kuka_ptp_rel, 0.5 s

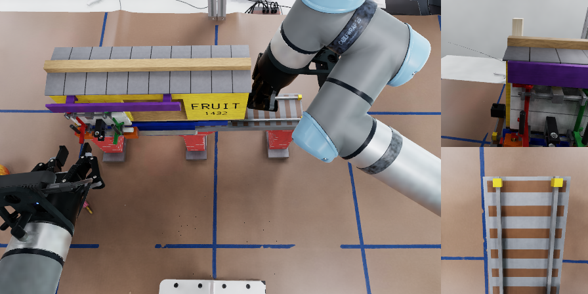R joints 46 -48 100 -93 127 -209, 508 -98 239, -1 26 -97, -100 -2 0, 21. L joints -1 -96 -140 -67 -27 -105, 372 256 290, 90 9 -43, 11 -99 2, 42. Camera 188 -17 806, 35 -1 -94, -1 -100 1

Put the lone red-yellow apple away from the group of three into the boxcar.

R: GRIP(0.0)
L: PTP_REL {A1 -3.71, A2 0.29, A3 10.93, A4 9.70, A5 -13.86, A6 -23.21}
L: GRIP(82.4)
